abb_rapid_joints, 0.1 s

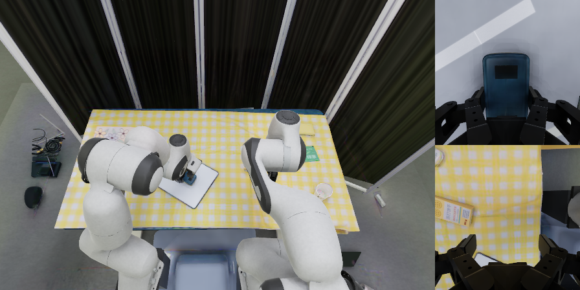R joints 0 -40 1 -154 0 111 46, 323 -251 303, -3 -1 -100, -100 1 3, 85. L joints -20 15 1 -149 -1 164 53, 412 110 27, 0 0 -100, -90 44 0, 52. Camera -152 -47 1243, 53 0 -85, 4 -100 2
T_ROB_R: MoveAbsJ [-0.2,-40.5,0.8,-153.7,-0.2,111.4,45.9], vmax, fine, tool0;
T_ROB_R: g_MoveTo 85.0;
T_ROB_L: MoveAbsJ [-19.7,15.1,0.7,-149.0,-0.7,164.1,52.9], vmax, fine, tool0;
T_ROB_L: g_MoveTo 52.0;

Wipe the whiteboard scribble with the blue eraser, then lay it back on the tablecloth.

T_ROB_L: MoveAbsJ [-16.9,15.9,0.9,-148.0,-1.2,163.7,56.5], vmax, fine, tool0;
T_ROB_L: g_MoveTo 12.0;
